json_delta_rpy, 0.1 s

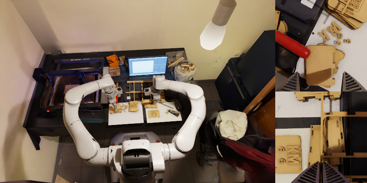R 520 -185 70, 0 0 -100, 100 -3 0, 3. L 504 171 80, -1 0 -100, -88 -47 1, 79. Camera -165 7 1399, 52 -3 -86, -7 -100 0

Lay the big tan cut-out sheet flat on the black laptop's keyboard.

{"right": {"position": {"x": 11.1, "y": -9.1, "z": 0.4}, "rotation": {"roll": 0.1, "pitch": 0.0, "yaw": 0.8}, "grip": 0.00}, "left": {"grip": 0.67}}
